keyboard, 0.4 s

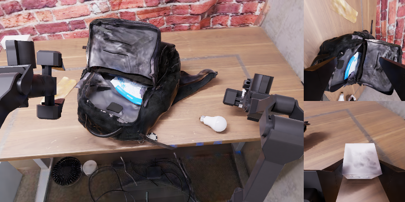R 364 686 591, 24 64 73, 95 1 -32, 49. L -286 488 490, 9 69 72, 7 -72 69, 86. Camera 739, -2 76 65, 100 2 0

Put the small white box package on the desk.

R> a1 f8 x7
